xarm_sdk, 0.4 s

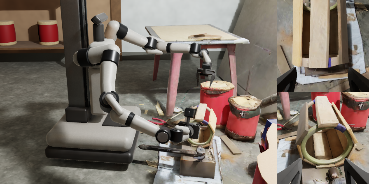R 542 -229 286, 26 94 -20, 97 -26 0, 53. L 618 99 395, -12 -50 -86, -99 15 5, 65. Base. Camera 449 -1590 957, -12 93 -34, 99 13 0
right.set_servo_cartesian([541.7, -229.2, 285.6, 179.1, -78.2, 75.7])
right.set_gripper_position(497)
left.set_servo_cartesian([618.1, 99.4, 395.0, 176.5, -31.0, -96.9])
left.set_gripper_position(609)
base.move(0.0, 0.0, 0.0)

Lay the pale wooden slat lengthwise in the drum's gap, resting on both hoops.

right.set_servo_cartesian([541.6, -229.1, 285.5, 179.2, -78.2, 75.7])
right.set_gripper_position(508)
left.set_servo_cartesian([626.9, 127.1, 433.6, 178.2, -30.0, -97.2])
left.set_gripper_position(619)
